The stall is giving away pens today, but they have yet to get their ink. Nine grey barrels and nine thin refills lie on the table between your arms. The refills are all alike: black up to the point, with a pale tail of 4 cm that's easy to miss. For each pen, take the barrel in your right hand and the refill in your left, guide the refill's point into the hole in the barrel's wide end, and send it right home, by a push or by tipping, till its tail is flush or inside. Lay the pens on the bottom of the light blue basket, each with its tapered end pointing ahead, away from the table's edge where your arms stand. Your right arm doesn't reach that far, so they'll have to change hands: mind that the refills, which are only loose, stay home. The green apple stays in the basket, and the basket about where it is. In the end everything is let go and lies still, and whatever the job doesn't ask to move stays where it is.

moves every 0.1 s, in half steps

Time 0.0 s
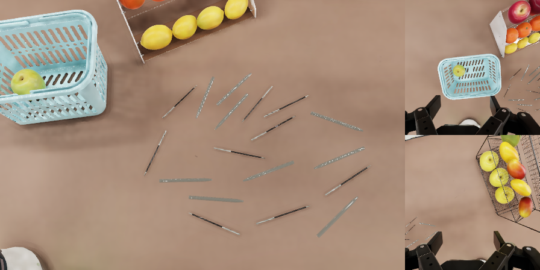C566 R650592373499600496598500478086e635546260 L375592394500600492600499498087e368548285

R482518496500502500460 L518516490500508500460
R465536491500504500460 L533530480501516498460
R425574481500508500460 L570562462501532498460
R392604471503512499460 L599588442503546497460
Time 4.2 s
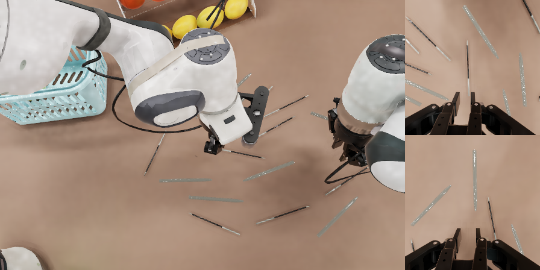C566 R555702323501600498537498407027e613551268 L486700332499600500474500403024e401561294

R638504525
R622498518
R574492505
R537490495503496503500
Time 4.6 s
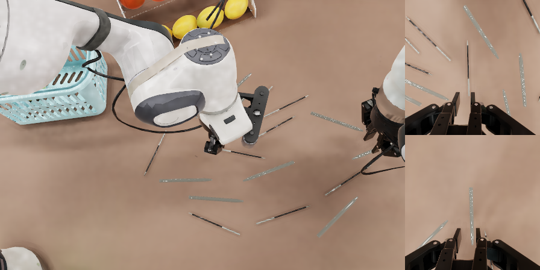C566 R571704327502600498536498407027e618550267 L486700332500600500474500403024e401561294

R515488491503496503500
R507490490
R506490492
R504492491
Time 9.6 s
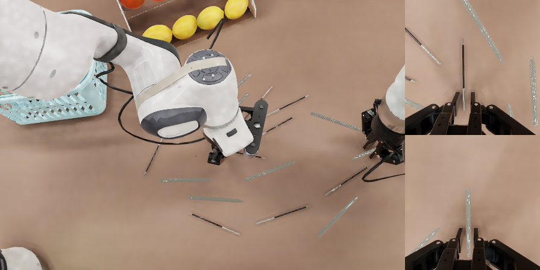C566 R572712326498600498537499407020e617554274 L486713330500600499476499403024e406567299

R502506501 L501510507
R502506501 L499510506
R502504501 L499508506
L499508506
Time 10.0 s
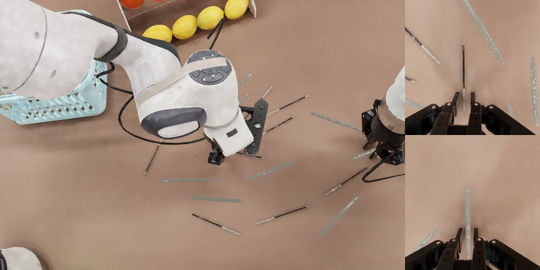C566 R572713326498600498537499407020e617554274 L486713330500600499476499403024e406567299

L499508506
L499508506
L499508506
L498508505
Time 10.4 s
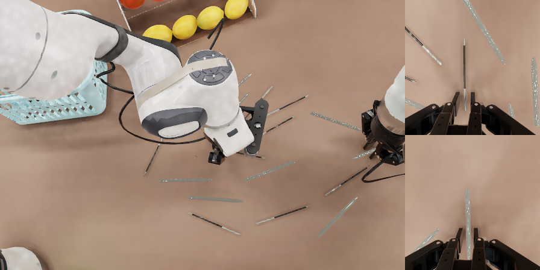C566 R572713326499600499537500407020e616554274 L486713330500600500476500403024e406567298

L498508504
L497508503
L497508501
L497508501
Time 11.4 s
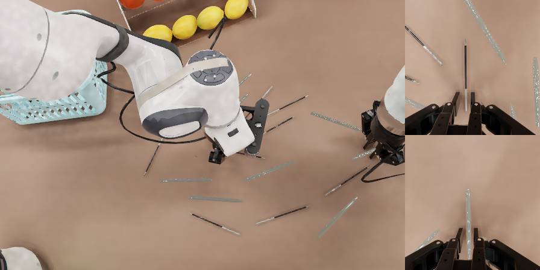C566 R572713327500600500537500407020e616554274 L487713331500600500476500403024e406567298

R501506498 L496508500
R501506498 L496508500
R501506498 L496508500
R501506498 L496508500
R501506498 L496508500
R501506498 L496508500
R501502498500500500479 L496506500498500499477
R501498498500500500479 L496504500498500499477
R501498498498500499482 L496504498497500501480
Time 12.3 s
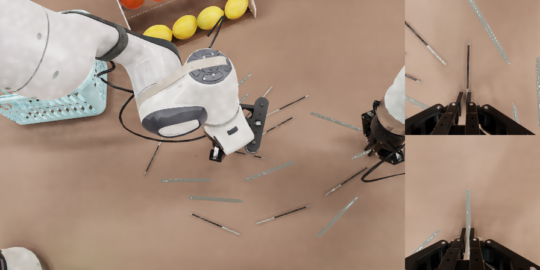C566 R572713327499600500537500407008e616554274 L487713332501600501477501403007e406567298

R500498496498500499492 L495502491497500501490
R500498496498500499492 L495502487
R500498496498500499492 L495502487
R500468496498496499492 L495470487
R500438496498494499492 L493440486
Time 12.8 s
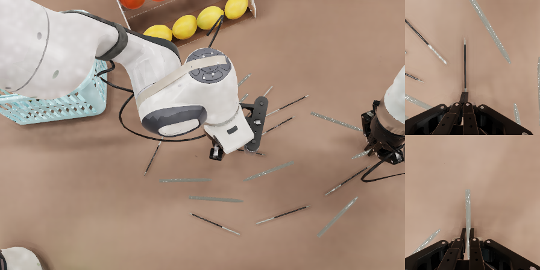C566 R572713327499600500537500407008e616554274 L487713332501600501477501403002e406567298

R501414492497458503492 L476384480500502504498
R507400490496432505492 L458328477503502508498
R514414489496434505492 L453344477505504509498
R518430484496418505492 L430324470508504510498
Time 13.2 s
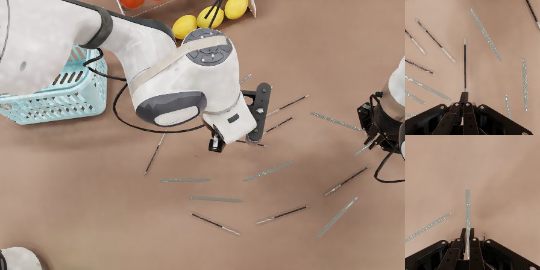C566 R570702328497600498561500420008e618550266 L487697333500600503478503402002e401560292

R519446478495406506492 L411320460511504514498
R519464478495422506492 L417362460508504512498
R517466477496412509492 L414344467520504524498
R517464477497400512492 L413330474533504535498
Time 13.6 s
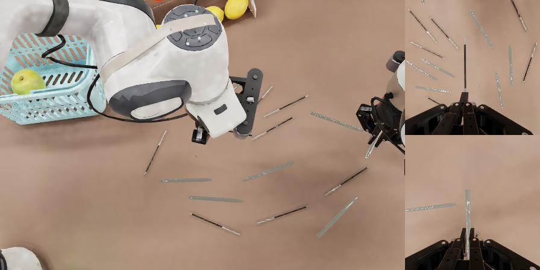C566 R570698326494600494588502453008e620548262 L479676331493599510477508403002e393550278

R514458474497384516492 L434328494558504555498
R513452475501376518492 L459330512581502569498
R511452476502376521492 L532368521586500572498
R509458480502406516492 L549420513559498549498
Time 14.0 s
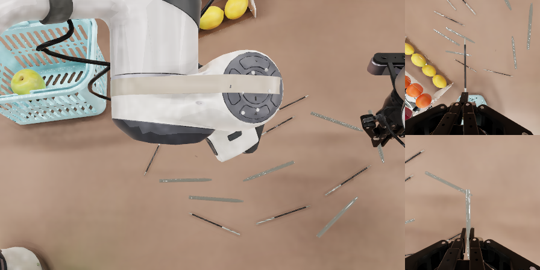C566 R571694325490599490599510509008e621547258 L474653332465581546467536413002e394549271

R508460482502406521492 L599460519553496544498
R504460486502398525492 L614500521530494531498
R500458489501386531492 L630514517519492522498
R494458495502380540492 L600516506505490513498
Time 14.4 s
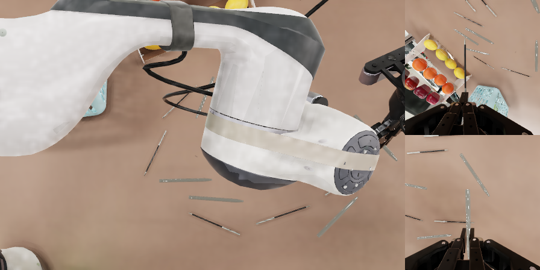C566 R570690323486598484580521556008e621546256 L491653334456566561461547421002e411560279

R488460501500380548492 L557504504500490509498
R477468512497384560492 L521488503498492505498
R467474520495386568492 L502472501498494504498
R443490538488398585492 L495464498
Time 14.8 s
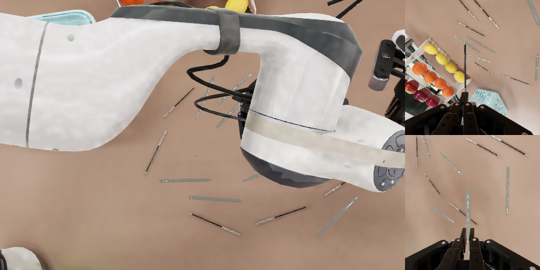C566 R568686323474592471529536589008e622547260 L497656336453565560463547420002e419567282

R423504553480410597492 L490464493
R378504561479428596492 L492474490
R341502566479444589492 L492484490496502505498
R324492554486464564492 L493492490496502505498
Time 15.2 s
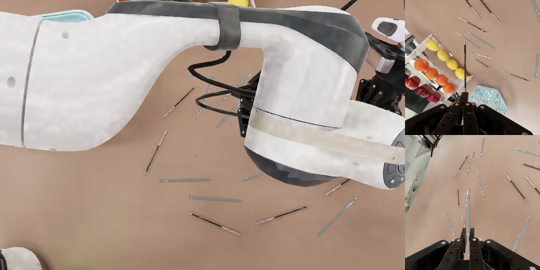C566 R554687329454574450480546586008e623556280 L496652335452564560463547420002e419567282

R321478537492480542492 L494496495
R369472522497490527492 L493500497
R418468511499494517492 L495502498
R461470509498498510492 L496502498
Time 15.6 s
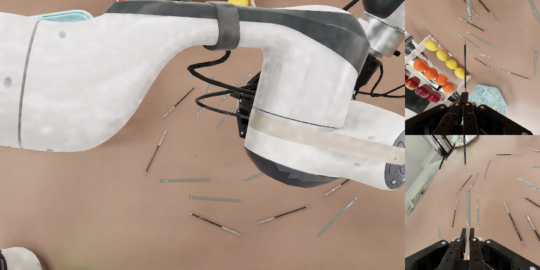C566 R536686332450567445469545584008e620564291 L496652334451564559462546419002e419567282

R485474509499500508492
R490478507497502507492
R492482503497502507492
R495484502498502505492
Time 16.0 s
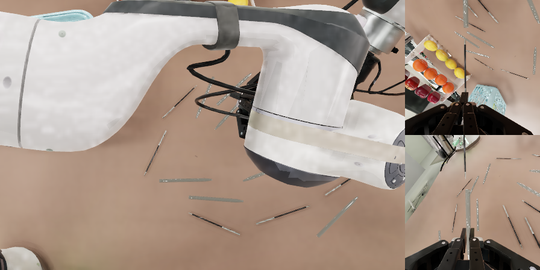C566 R535685333449566445468545583008e620564291 L496652334451564559462545419002e419567282

R497490501
R497494501
R498496499
hold
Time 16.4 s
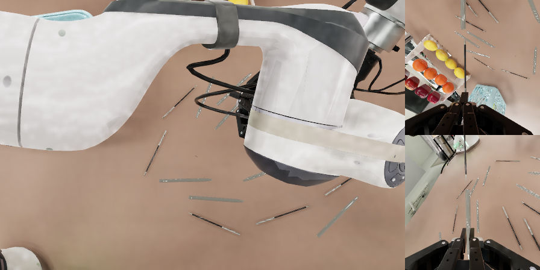C566 R535684333448565445469546583008e620564291 L496652335451564559462545419002e419567282

hold
hold
hold
hold
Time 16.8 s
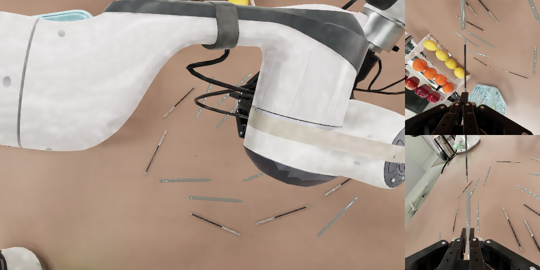C566 R534683333447565445468545583008e620564291 L495652334451564559462545419002e419567282

hold
R487490499
R471480496
R473480497
R481484498
R493492501
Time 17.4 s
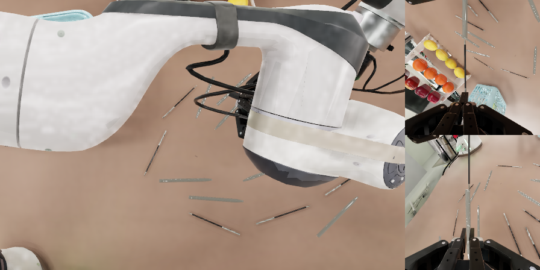C566 R531681333447564445466544583008e620564291 L495652334451564559462545419002e419567282

R497494501
R499496502
R499496502
R499496502
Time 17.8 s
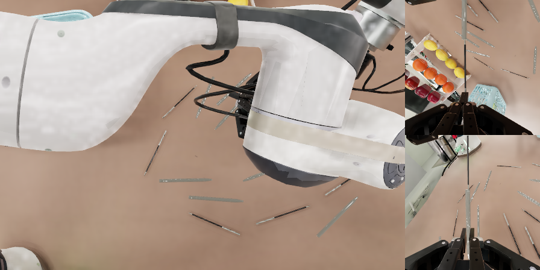C566 R531681333447564445467545583008e620564291 L495652334451564559462545419002e419567282

hold
hold
hold
hold
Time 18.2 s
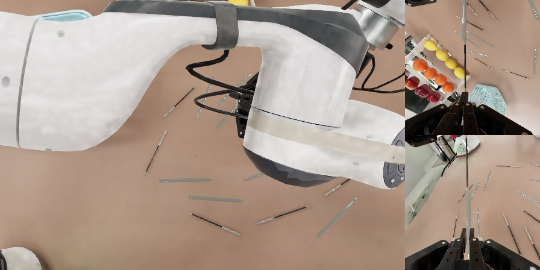C566 R530681333447565445468545583008e620564290 L495652334451564559462545419002e419567282

hold
hold
hold
hold
hold
hold
R501502498
R499502497
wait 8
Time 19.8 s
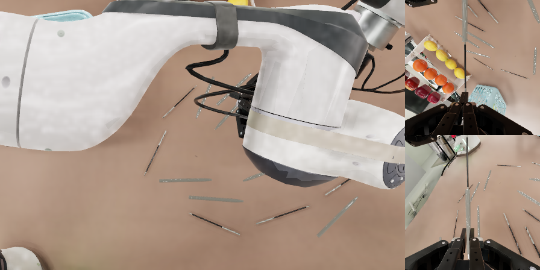C566 R531681333448565445468545583008e619564290 L496652334451564559462545419002e419567282

hold
hold
hold
R499498502
R498496504
R498496504
R498496504
R498496504
R498496504
R499496502
R497498501
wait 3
R493496501
R487492501
R479484502501498498492
R473480501
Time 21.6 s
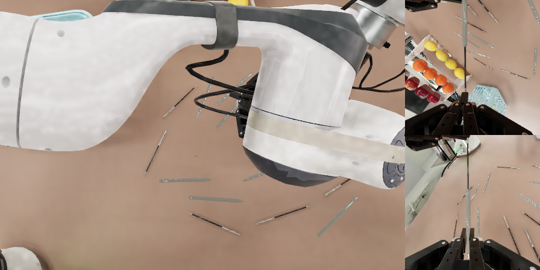C566 R528679333448565445468545584008e619564290 L496652335451564559462545419002e419567282

R468476503
R466472502
R464472501
R466472502
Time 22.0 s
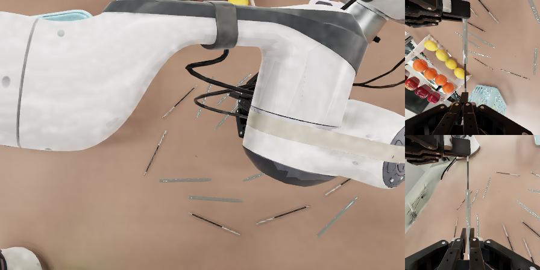C566 R523675333448566446468544584008e617563289 L496652335451564559462545419002e419567282

R467472500
R469474501
R471476500 L500500500500500500524
R473478501 L500500500500500500524
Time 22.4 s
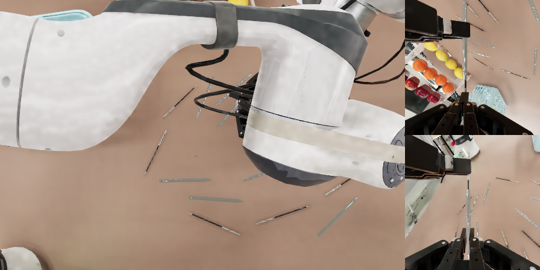C566 R518671333448566446468544584008e616563288 L496652335451564559462545419003e419567282

R470474499 L500500500500500500522
R465472500 L500500500500500500512
R462468501
R461468500
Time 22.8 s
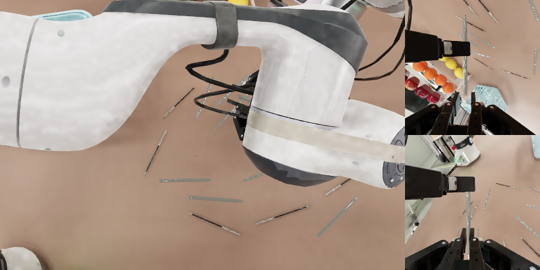C566 R512666333448566446468544584008e615563288 L496652335451564559462545419025e419567282

R466472502
R471478502
R479486502
R486492502
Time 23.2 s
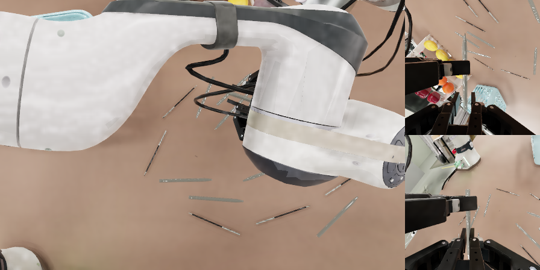C566 R508662333448566446468544584008e613563287 L496652335451564559462545419025e419567282

R492500503
R497504503
R499506502
R501508503
R501508503
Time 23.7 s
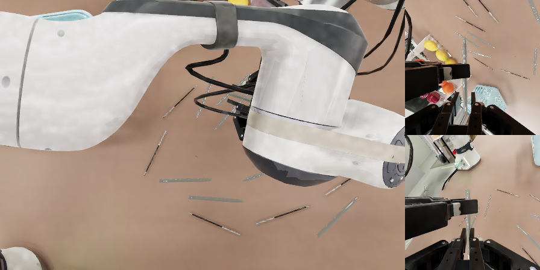C566 R507661333448566446468544584008e613563287 L496652335451564559462545419025e419567282

R500508504
R498508504
R498506504
R498504504
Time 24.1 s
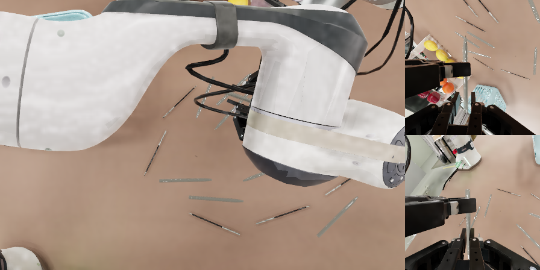C566 R507662333449566445468545583008e613564288 L496652335451564559462545419025e419567282

hold
hold
hold
hold
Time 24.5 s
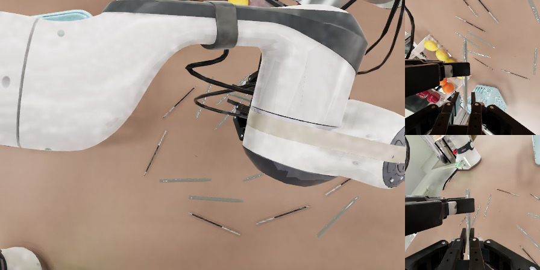C566 R507662334449565445467545583008e613565289 L496652335451564559462545419025e419567282

hold
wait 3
L500500500500500500475
L500498500500500500475
L498498499500500500478
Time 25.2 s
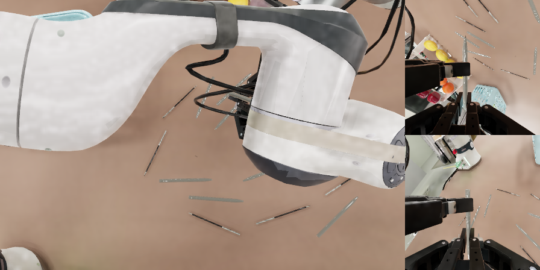C566 R507662334449565445467545583008e612565289 L496652335451564559462545419011e419567282

R501498498 L498498499500500500488
L498498499500500500490
R501498498 L497498501500500500490
R499496497500500500521 L497498501500500500490
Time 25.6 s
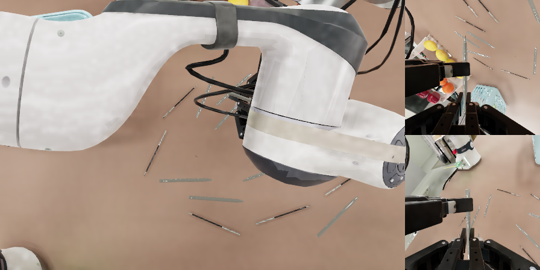C566 R507662334449565445467545583008e612565289 L496652335451564559462545419010e419567282

R499496497500500500521
R523494508501500498519 L478484501501500498490
R548494520501500498511 L457470503500498496490
R574534501512498492500 L411464512495486472490
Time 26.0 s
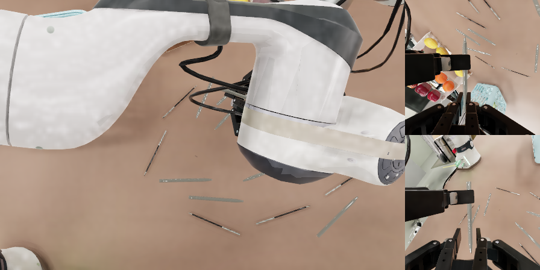C566 R509662335449567445468545584028e613564288 L493650335451565558464546419010e415564281

R591576478525494489500 L376462521492474446490
R596616434538486484500 L355478533488456420490
R597640403550480481500 L340488542486444406490
R606632377562470475500 L337502540483430402490
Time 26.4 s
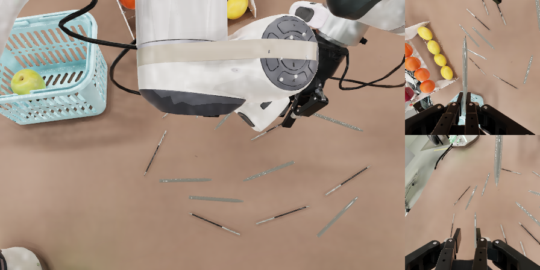C566 R521677329458578454466534588028e614559282 L476648341468585542501544410010e394550273

R619616363570462470500 L340512537480422403490
R636588355575452466500 L346516535477414410490
R649566355577446465500 L354516537473412415490
R652564363572444462500 L359516539468408424490
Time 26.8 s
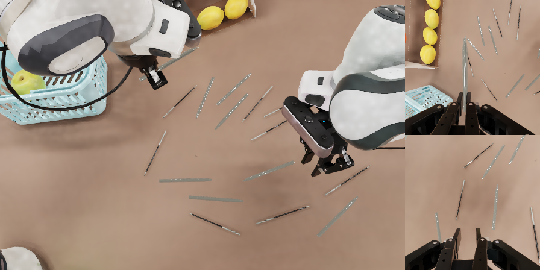C566 R534692311478594472453514587028e613551267 L455651347492597521551522417010e377543258

R651568371568446461500 L361516545465406432490
R615582407551460470500 L362516552463400441490
R573592441532474484500 L363518556459398451490
R535566472515488496500 L363516561456402460490
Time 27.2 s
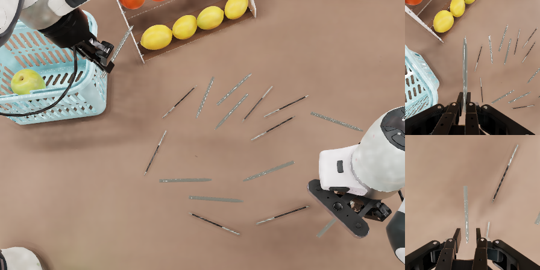C566 R553704295501600500434501575028e614547255 L428654355520598502590482461010e369543254

R509544491 L358516561453406468490
R495524498 L368510559460428477490
R487512499 L376508560470448484490
R486506496 L398528559480472491490
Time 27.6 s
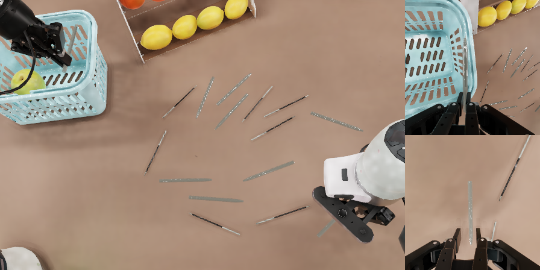C566 R555708294501600501433500574028e613548258 L404657362532594495595468501010e367543258

R486506496 L415550556489486495490
R487506494 L453594545493498497490
R492506494 L482628536
R494504495 L500654533
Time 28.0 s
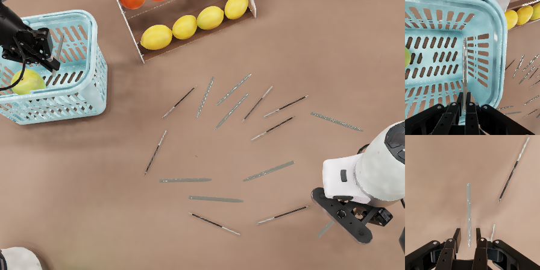C566 R554709294500600501433499574028e612549259 L395669365534594493594466508010e367544268

R495502498 L506670529
L509674524
L510672522
L510646522
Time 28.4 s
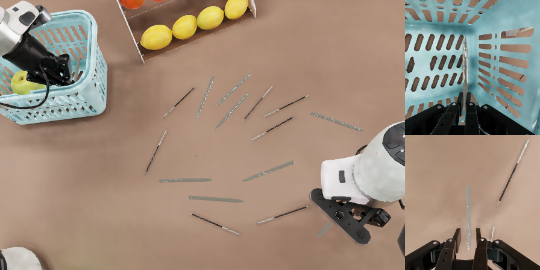C566 R553709294500600501433499574028e612549260 L395690365535593492594466508010e370548283

L509620524504504502490
L510590526504504500490
L510568531504504500490
L509542533505504498490
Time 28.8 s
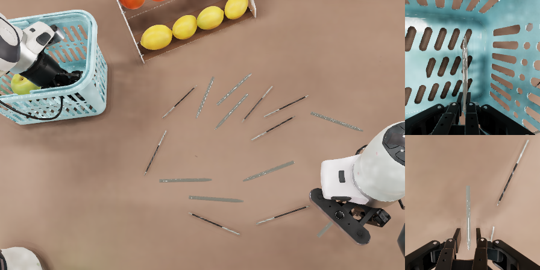C566 R553709294499600501433499574028e612549260 L395705364534594491594467508010e373553295

L507526532505504498490
L506514529505504498490
L507508527505504498490
L508508526505504498490
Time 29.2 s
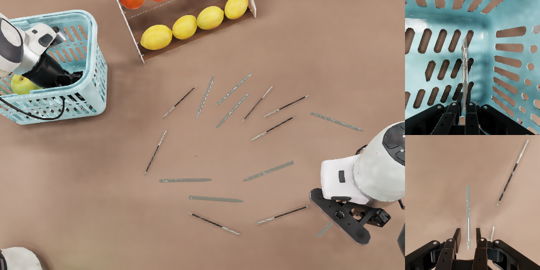C566 R553709294499600501433499574028e612549260 L395707365534593491594466508010e373555297

L508508526504504500490
L506508520
L504508515
L501508507
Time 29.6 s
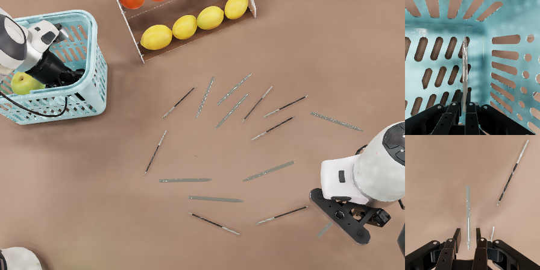C566 R553709294499600501433499574028e612549260 L396708368534594492594466506010e374556299

L499504502
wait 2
L498496499
L499496497
L501496498
L501496498
L501496498
L501496498
L501496498
L501496498
L501496498
L501496498
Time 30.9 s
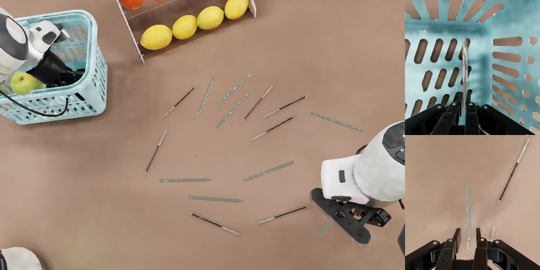C566 R554709294500600501433499574028e612549260 L396709368534594492594466506010e374556299

L499496497
hold
L500500496
L500500496
L500500496
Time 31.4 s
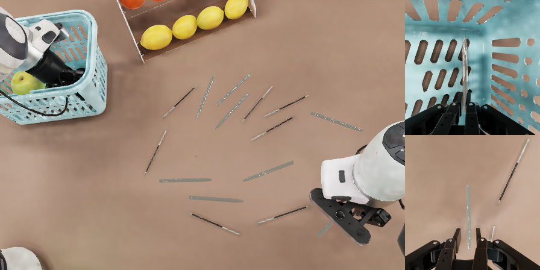C566 R554709294500600501433499574028e612549260 L396708369534594493594466506010e374556299

L500500496500500500514
L500500496500500500506
L500500496500500500506
L501498498
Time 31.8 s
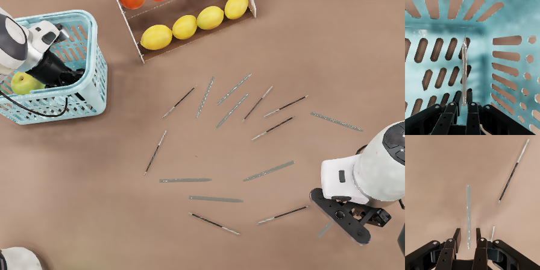C566 R554709294500600501433499574028e612549260 L396708368534594492594466506016e374556299

L500470500
L500444500
L500392500
L499348493
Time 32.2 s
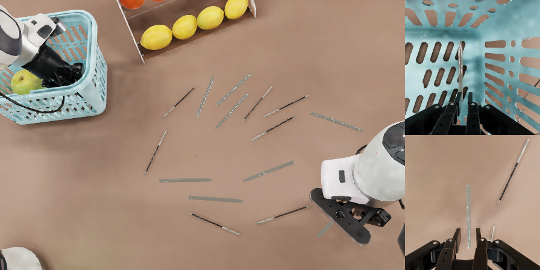C566 R554709294500600501433499574028e612549260 L397701370535593494594465505016e373553293

L496314489
L493298486
L509302475
L524312467498500505500
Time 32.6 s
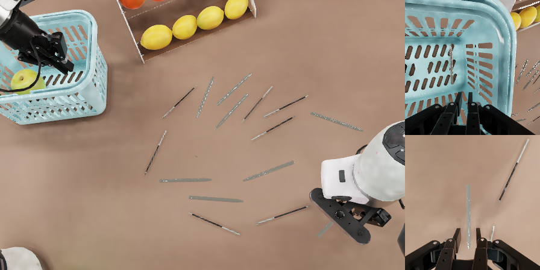C566 R554709294500600501433499574028e612549260 L398672369536593494593464504016e369545274

L571368449500502511512
L615418436502504516512
L652470426502508521509
L667502422503512523500
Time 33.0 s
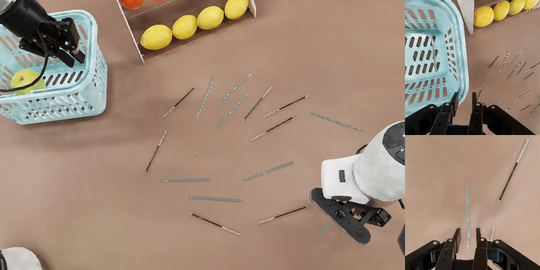C566 R554709294500600501433499574028e612549259 L416657360531595494595469501028e369543260

L668528440507518523500
L665542461511526520500
L663558484514536517500
L668574503515546516500
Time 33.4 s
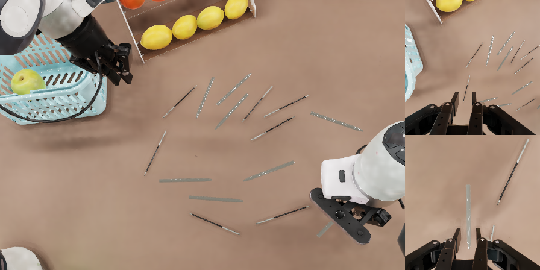C566 R554709294500600501433499574028e612549259 L441662350522598496596478484027e374543261

L674584522513552515500
L683592532511556514500
L689596538509558513500
L694600537509560513500
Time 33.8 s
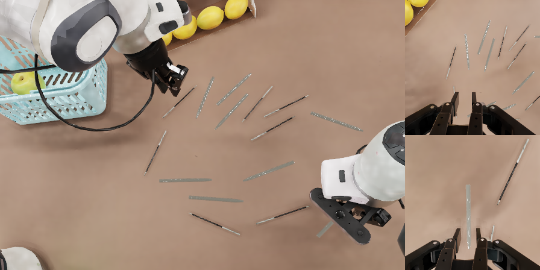C566 R554709294500600501433499574028e612549259 L464672349513599498588487454027e384547276

L696602538508560512500
L698602537508560512500
L698604537506560511500
L696606534505562513500
